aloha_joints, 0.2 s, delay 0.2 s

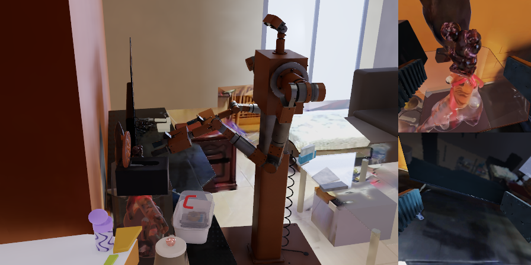R joints 69 -69 -84 -119 12 30 -8, 383 -393 340, 93 0 -36, 12 -95 30, 88. L joints -90 -113 121 -117 41 61 -14, 589 199 458, 93 -3 -37, -4 -100 0, 88. Camera 565 1774 1106, -10 -93 -34, -99 11 0
[-1.577, -1.967, 2.109, -2.043, 0.724, 1.058, -0.252, 1.00, 1.199, -1.202, -1.471, -2.083, 0.208, 0.520, -0.143, 1.00]

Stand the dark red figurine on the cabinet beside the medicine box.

[-1.617, -1.945, 2.088, -1.986, 0.706, 1.046, -0.288, 1.00, 1.199, -1.202, -1.471, -2.083, 0.208, 0.520, -0.143, 1.00]
